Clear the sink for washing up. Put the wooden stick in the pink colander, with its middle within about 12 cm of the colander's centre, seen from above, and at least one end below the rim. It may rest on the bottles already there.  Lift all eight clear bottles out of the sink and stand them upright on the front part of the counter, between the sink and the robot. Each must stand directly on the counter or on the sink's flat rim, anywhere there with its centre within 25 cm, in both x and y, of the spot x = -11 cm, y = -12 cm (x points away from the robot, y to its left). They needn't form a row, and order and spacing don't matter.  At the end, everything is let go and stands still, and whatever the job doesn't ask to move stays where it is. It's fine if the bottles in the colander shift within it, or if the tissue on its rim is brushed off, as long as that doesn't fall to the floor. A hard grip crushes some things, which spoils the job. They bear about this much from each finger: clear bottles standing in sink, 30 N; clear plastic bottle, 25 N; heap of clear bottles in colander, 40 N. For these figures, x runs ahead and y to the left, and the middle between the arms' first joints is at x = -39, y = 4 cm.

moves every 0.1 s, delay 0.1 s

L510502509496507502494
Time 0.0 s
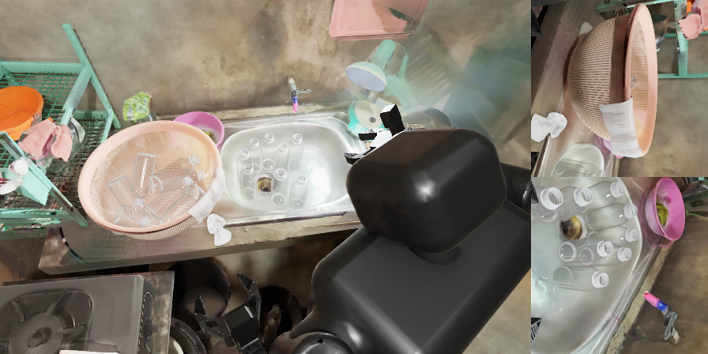C554 R566703426433557548559501581095e641691330 L473701321453523585587499549095e546656203

L520504519493514504494
L523502523493517504489e455504483
L523502523492517504492e451506485
L525502524492517505489
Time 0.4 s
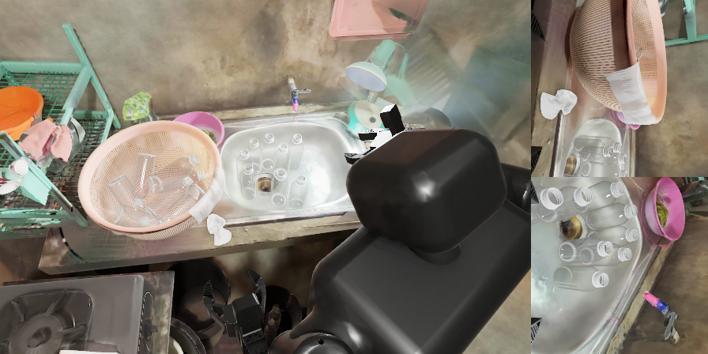C554 R566703426433557548559501581095e641691330 L482703329471532590596509528085e535658200

L524501524493516505492
L524501524493517504489
L524500524492517504492
L523499524493516505489
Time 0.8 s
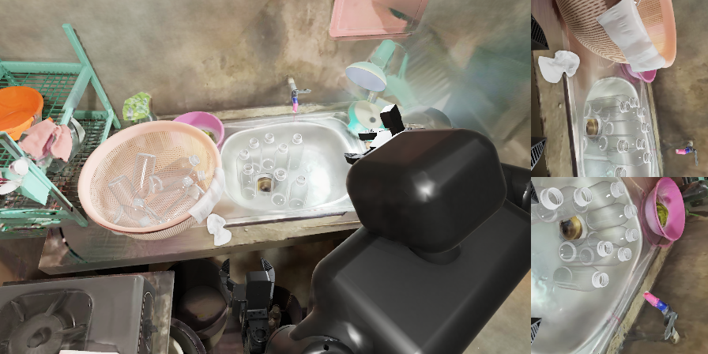C554 R566703426433557548559501581095e641691330 L491705337488541591599516505075e521664200

L524499524494517505492
L524501524493517505489
L523501524493517505492
L524500524493517505490
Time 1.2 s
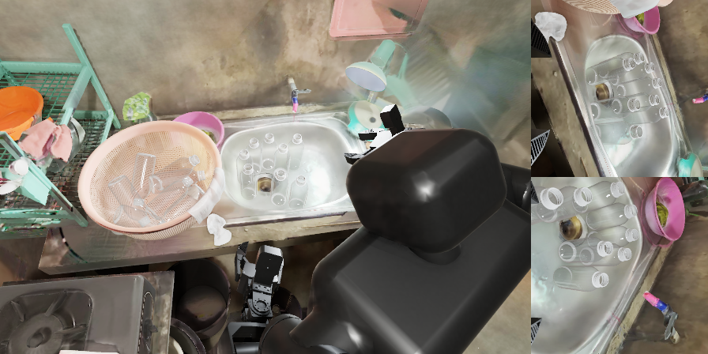C554 R566703426433557548559501581095e641691330 L502708346509553584595522476062e500675212

L523502524493517505493
L525502524494517505490
L524505523493517505493
L524506522493517505491
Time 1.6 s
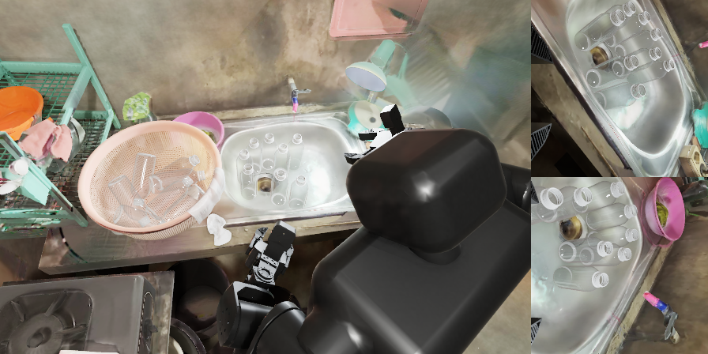C554 R566703426433557548559501581095e641691330 L513710355525564573584522451052e482684232

L523507522493517506494
L525509521493517505492
L524510521493517505494
L524512520492516505493
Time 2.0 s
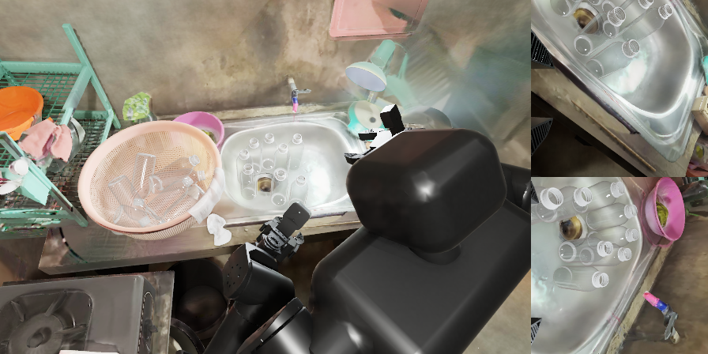C554 R566703426433557548559501581095e641691330 L524715362537573557568521430043e471685257

L525513520492516506495
L526515519492517506493
L525516518492517505495
L524518517492516505494
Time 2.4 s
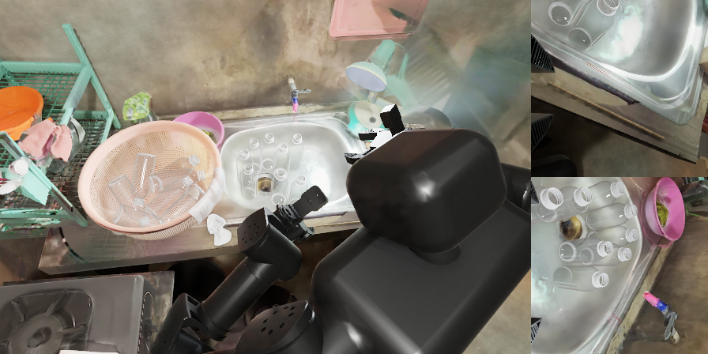C554 R566703426433557548559501581095e641691330 L534720368543581540550516415037e467682277

L524519517492516505500
L515512510495510503500
L512511509496508503500
L517513508495510503500
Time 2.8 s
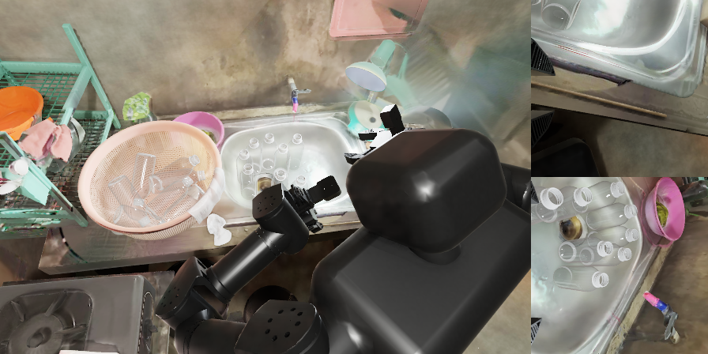C554 R566703426433557548559501581095e641691330 L543727374545586523531509405033e469677295

L517512510495510503500
L508508506497505502500
L506507505498504502500
L508507504497506502500
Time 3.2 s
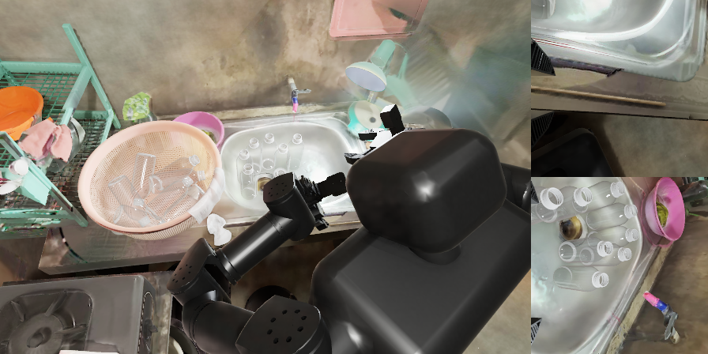C554 R566703426433557548559501581095e641691330 L548730376544589515522505403033e472675303

L509506505498506502500
L506505504498504501500
L505505503498503501500
L505504503498503501500
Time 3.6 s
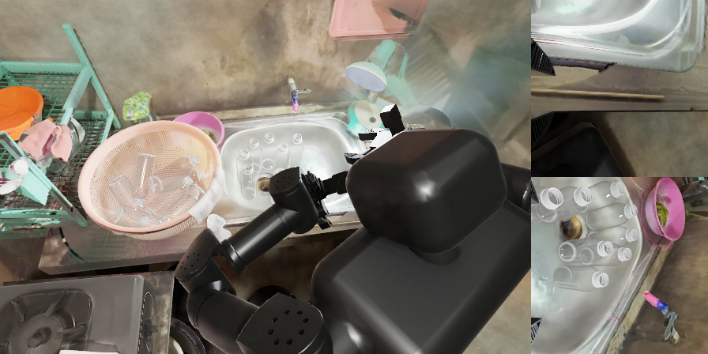C554 R566703426433557548559501581095e641691330 L551733378543590508515502401033e475673308

L506504503498503501500
L505504503499503501500
L504503502499503501500
L502502501
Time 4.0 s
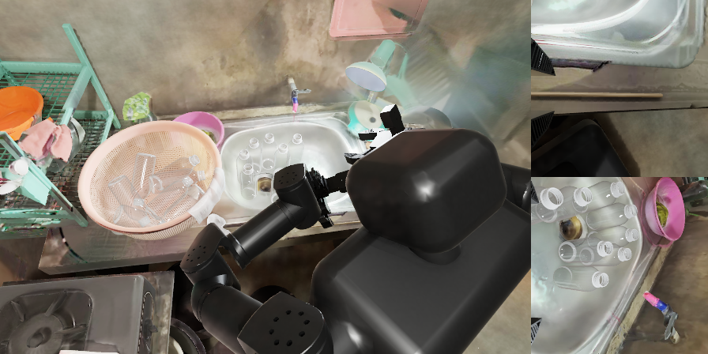C554 R566703426433557548559501581095e641691330 L553734379542590505511500401033e477672311

hold
hold
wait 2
L500502499500500500494
L500505499500500500494
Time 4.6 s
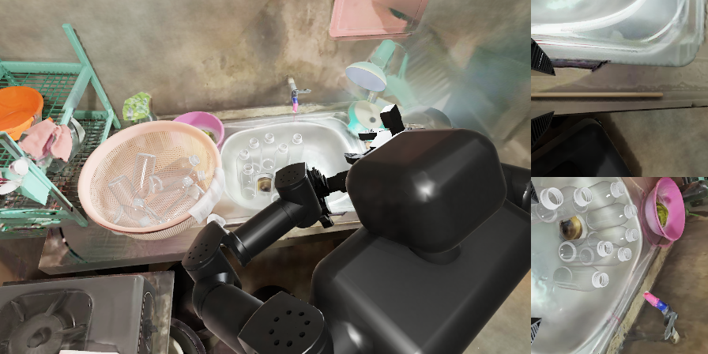C554 R566703426433557548559501581095e641691330 L553735379542591504510500400032e477672311

L500508499500500500493
L499509499
L499508499
L499508499
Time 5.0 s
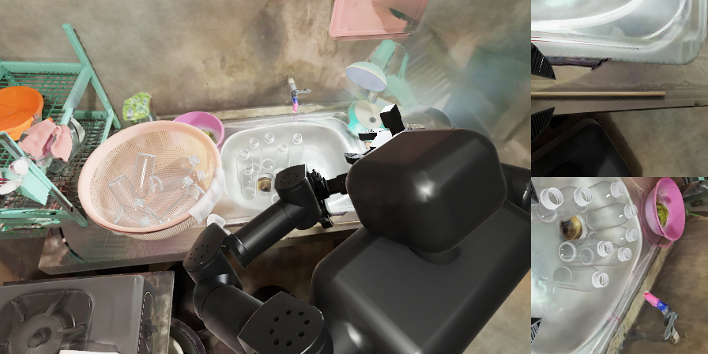C554 R566703426433557548559501581095e641691330 L554737379542591504509500400025e478673311

L499507499
L499506499
L499505500
L499504500
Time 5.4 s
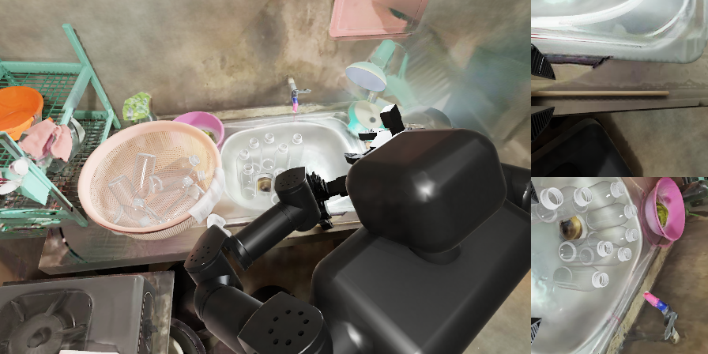C554 R566703426433557548559501581095e641691330 L554739379542591504510500400025e478674310

L499504500
L499504500
L499505499
L499505499
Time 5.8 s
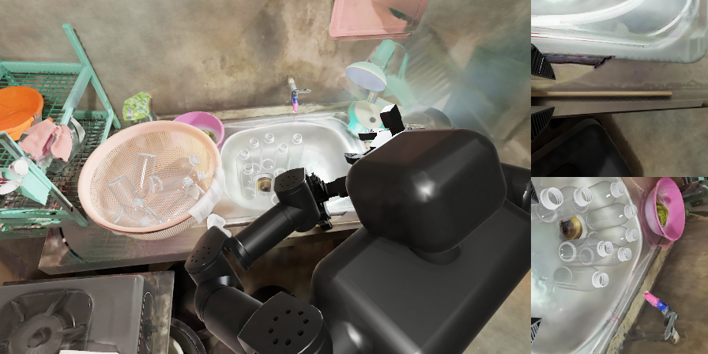C554 R566703426433557548559501581095e641691330 L553740379542591504510500400025e478674310

L499505499
L499505500
L499505500
L499505500
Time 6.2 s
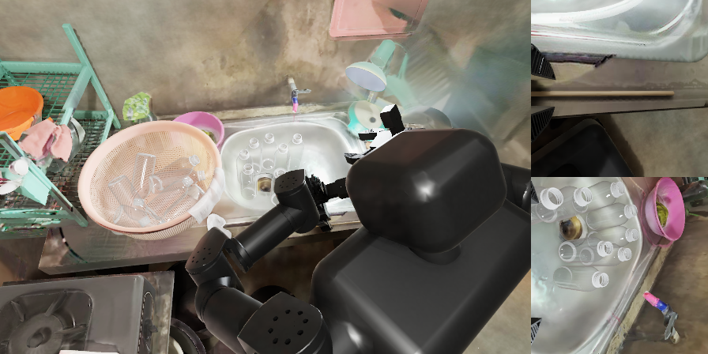C554 R566703426433557548559501581095e641691330 L554742379542591504509500400025e479674310

L500500500
hold
hold
hold
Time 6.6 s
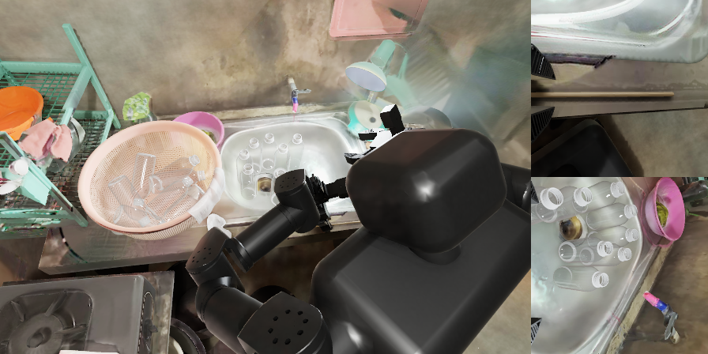C554 R566703426433557548559501581095e641691330 L554742379542591504510500400025e479674310

L500500500500501500476
L500500500500501500476
L500500500500500500484
hold
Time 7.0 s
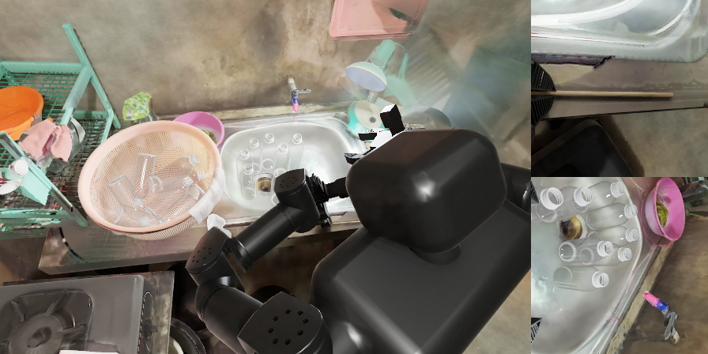C554 R566703426433557548559501581095e641691330 L554741379542591504509500400002e479674310

L500495500
L500489500
L486474499501497498499
L471463497501494497499
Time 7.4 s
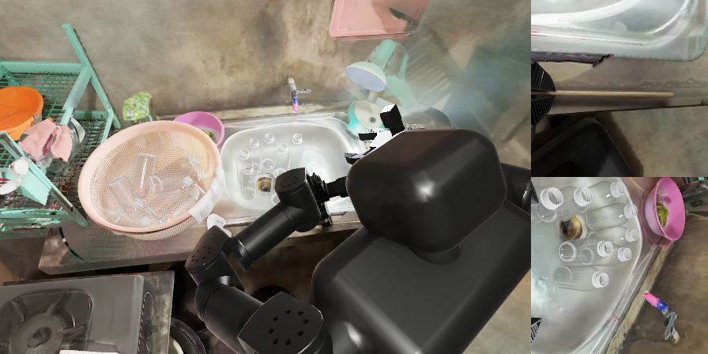C554 R566703426433557548559501581095e641691330 L553738378543590504510500400002e477673309

L463459498502493497499
L466458498502493497499
L466459497502493497499
L466458498502493497499
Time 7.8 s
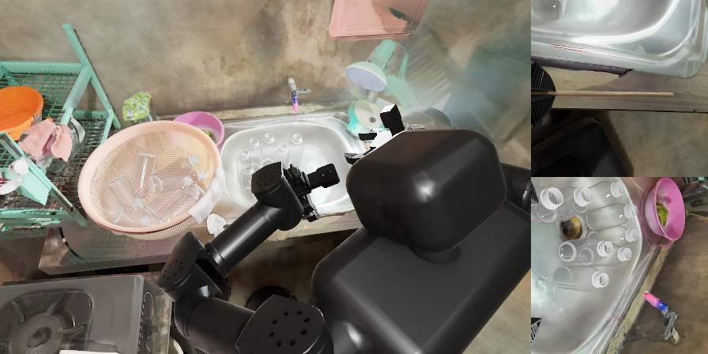C554 R566703426433557548559501581095e641691330 L539723376546588509520499402002e467670302

L465458497502493497499
L465458498502493498499
L479474500502495499499
L493490502
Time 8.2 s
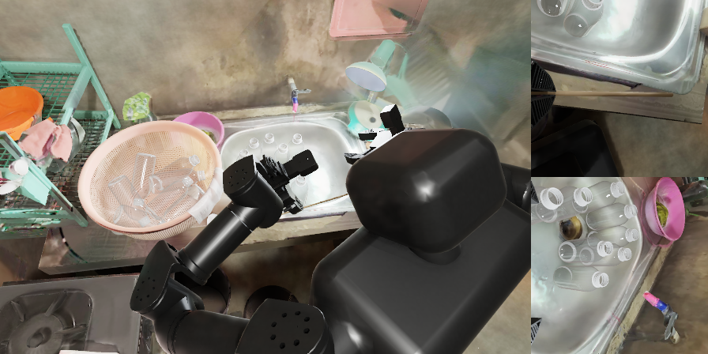C554 R566703426433557548559501581095e641691330 L526708375548587514529500404002e459665296

hold
hold
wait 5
L481487503501493499499
L463475505501485498499
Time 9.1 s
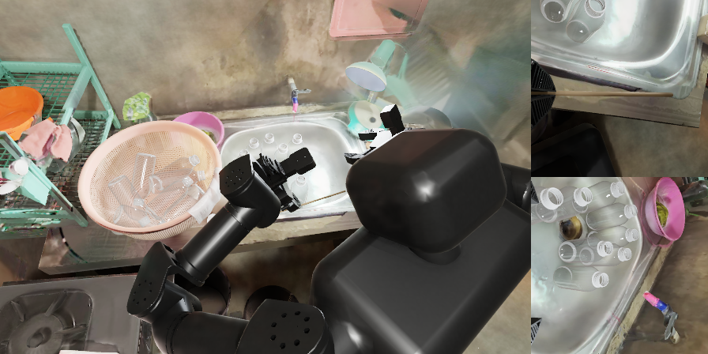C554 R566703426433557548559501581095e641691330 L523705375548586517533500406002e457664293

L454469507502482498499
L456469506502483497499
L455470506502482497499
L454471506502482498499
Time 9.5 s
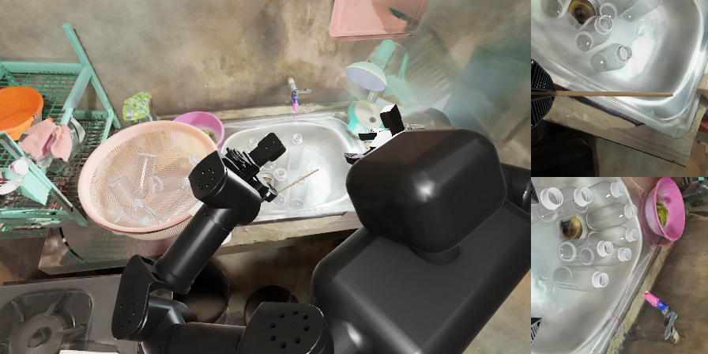C554 R566703426433557548559501581095e641691330 L504693378545584531557501418002e454662288

L460477505501484499499
L464483505500486499499
L469486505500488499499
L468490504500487500499
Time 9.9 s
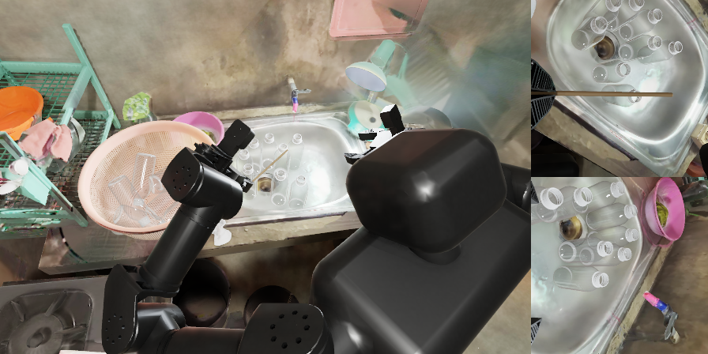C554 R566703426433557548559501581095e641691330 L490686379539583540571500430002e452660286

L465492504500486500499
L469493504500488500499
L468496504499488500499
L465498505498486501499
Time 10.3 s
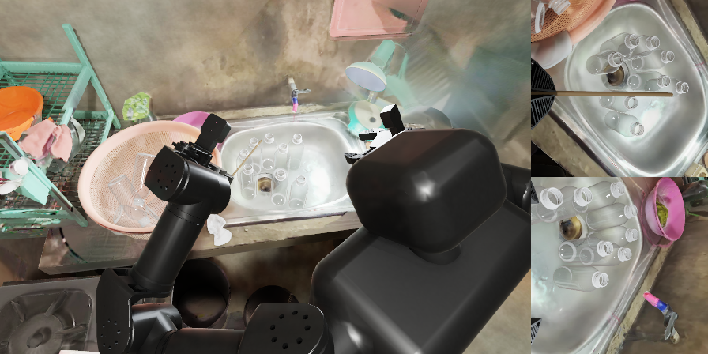C554 R566703426433557548559501581095e641691330 L477683381532583546582500443002e450658285

L469499504498487501499e484466492
L464495504499486502499e486467493
L459497504498484502499e490474496
L465498503498487501499
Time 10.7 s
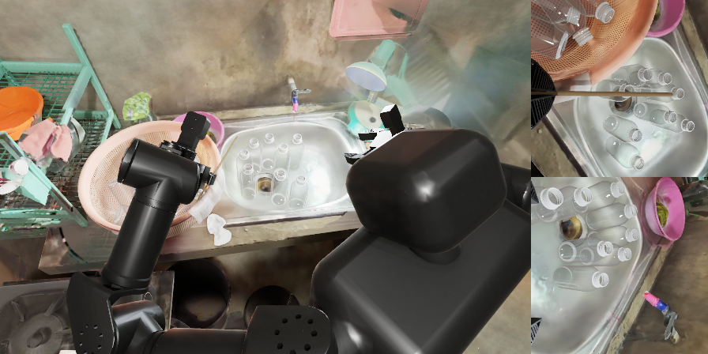C554 R566703426433557548559501581095e641691330 L462683383520585549593500462002e446648283

L469503503498489500499
L465506503498487501499
L469507502498488501499
L470510502498490500499
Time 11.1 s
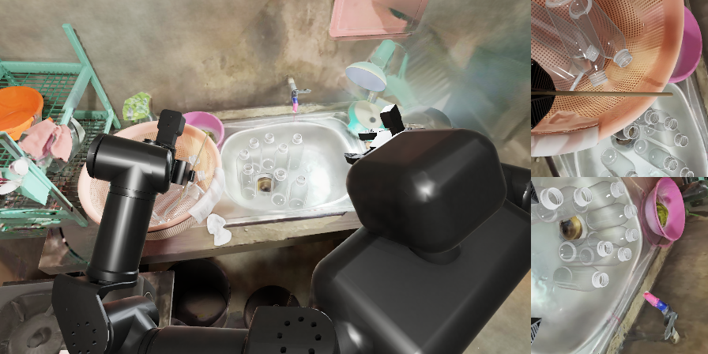C554 R566703426433557548559501581095e641691330 L449685384511586550598500478002e445644283

L470516503497490500499
L470518504497490500499e500494506
L474522503496491500499e499492504
L471524501496492501499
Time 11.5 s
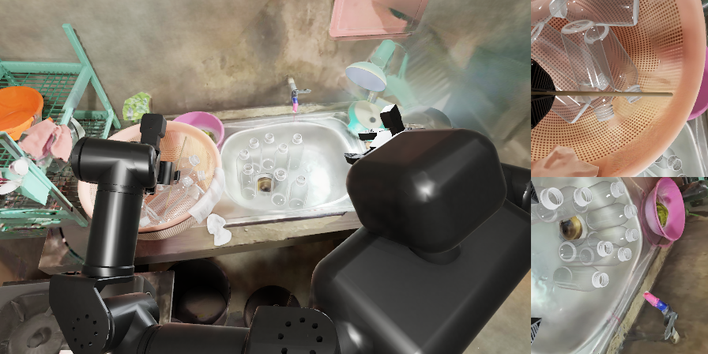C554 R566703426433557548559501581095e641691330 L437692386504588548600500492002e445643285

L476524502497494500499
L487516502498496500499
L490513501498497500499
L490513502499497500499e499493503
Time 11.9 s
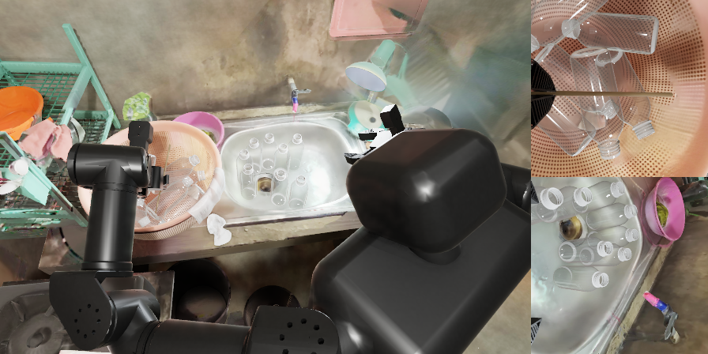C554 R566703426433557548559501581095e641691330 L430699386500589545600500499002e445643286

L489513501499497500499e499491502
L487510499498497501499
L491508499
L495506502499499500499
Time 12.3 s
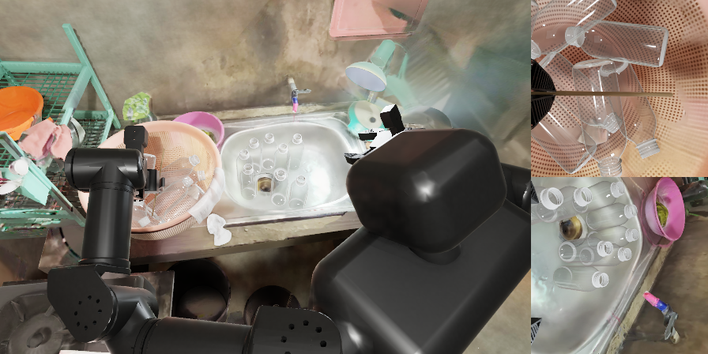C554 R566703426433557548559501581095e641691330 L426704386498590544600500503002e445641287

L496505502
L496505502499499500499
L495505501e499493502
L496505501500499500499e499492502
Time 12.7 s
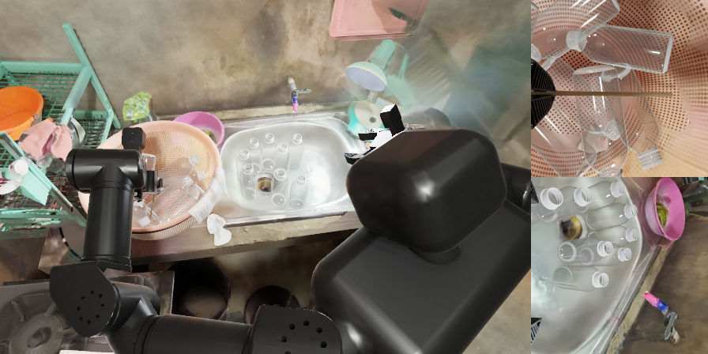C554 R566703426433557548559501581095e641691330 L424706387498590543600500504002e445641288

L495503499
L497501499
hold
hold
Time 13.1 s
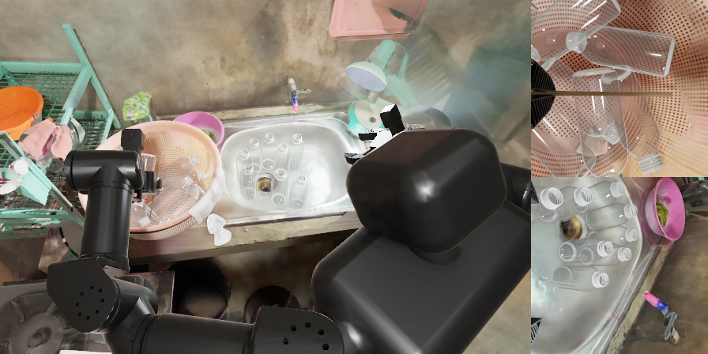C554 R566703426433557548559501581095e641691330 L423707387497590543600500505002e445640288

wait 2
L500503500
L501506500
L501508499
L500508499
L500508500
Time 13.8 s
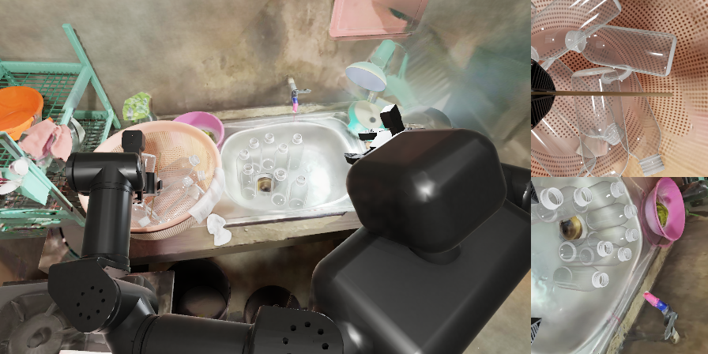C554 R566703426433557548559501581095e641691330 L423709387497590543600500505002e445640288

L501508499
L501508499
L500508500e500498501
L500508500e500497501
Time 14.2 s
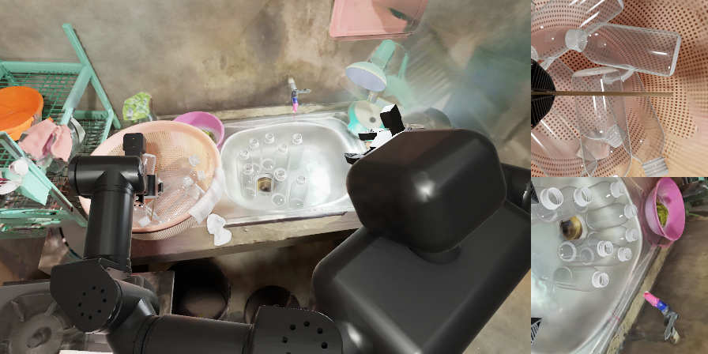C554 R566703426433557548559501581095e641691330 L423712387498590543600500505002e445641288

L499507498
L500509497
L500510497
L500511497
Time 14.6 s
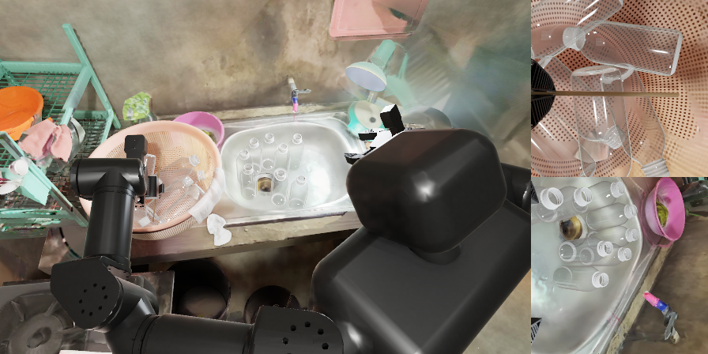C554 R566703426433557548559501581095e641691330 L423714388497590544600501505002e445641288

L500500500500500500499
L500500500
hold
hold
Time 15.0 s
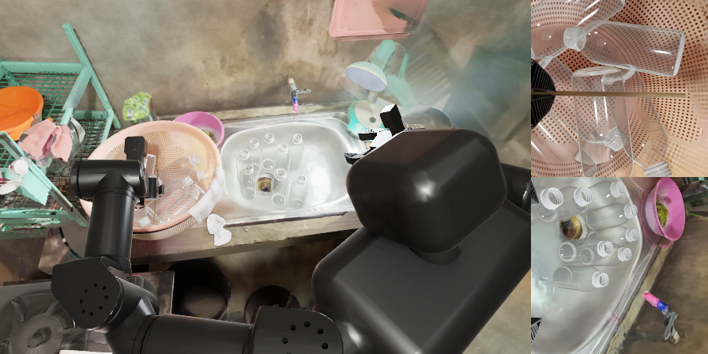C554 R566703426433557548559501581095e641691330 L422714388497590544600501505002e445641288

L500500500500500500519
L500500500500500500519
L500495500500500500525
L500491500500500500516
